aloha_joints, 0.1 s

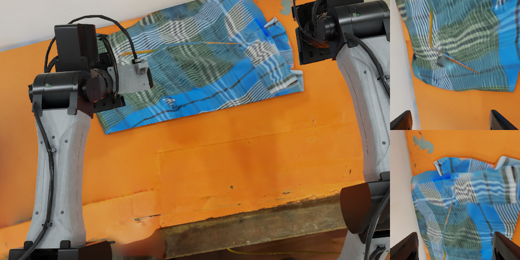R joints -6 119 123 -63 -3 86, 510 -273 218, 51 0 -86, -86 2 -51, 63. L joints -11 123 128 -65 -5 81, 516 147 212, 50 0 -87, -87 2 -50, 63. Camera 151 -38 858, 31 4 -95, -21 -97 -11
[-0.189, 2.150, 2.238, -1.142, -0.095, 1.420, 0.64, -0.099, 2.078, 2.142, -1.101, -0.051, 1.500, 0.64]

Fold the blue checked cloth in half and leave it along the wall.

done
